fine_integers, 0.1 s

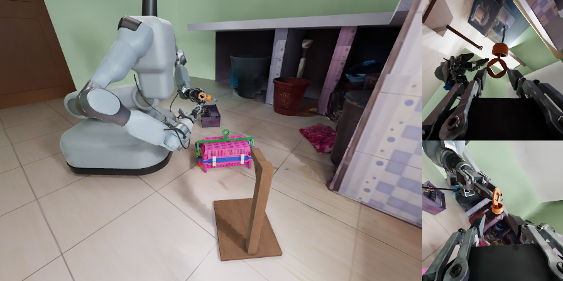R 256 -62 377, 45 83 33, 30 -49 82, 53. L 244 -6 413, 46 -87 16, 46 39 80, 44. Camera 328 -1060 712, -2 87 -49, 100 3 0
25585,-6223,37738,-8827,-15855,-25443,5336,24388,-596,41337,11949,7456,-1217,4425

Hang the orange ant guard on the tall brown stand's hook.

26107,-5399,38369,-8914,-16065,-25551,5370,24432,-512,41371,11925,7470,-1196,0
